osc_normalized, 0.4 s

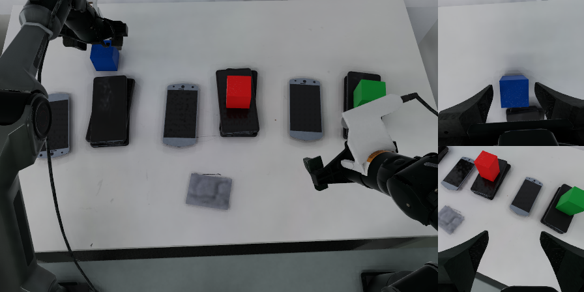R 229 -199 115, 52 20 -83, 37 -93 1, 93. L 525 252 57, 25 -1 -97, -1 -100 0, 77. Camera -13 11 728, 40 -2 -92, -2 -100 1

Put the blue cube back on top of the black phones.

[0.000, 0.000, 0.000, 0.000, 0.000, 0.000, -1.00, -0.006, 0.007, -0.036, 0.006, 0.005, -0.007, -0.52]
